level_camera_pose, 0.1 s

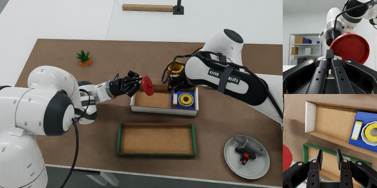R 89 763 488, -47 88 3, 88 47 5, 32. L -28 712 511, 89 -45 -3, -3 0 -100, 3. Camera 949, -5 85 52, 100 6 0
R522691372453588503588547505032 L493678378589455497497500400003

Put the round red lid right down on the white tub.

R520684372445583505581551529032 L494677378588453496496500400000
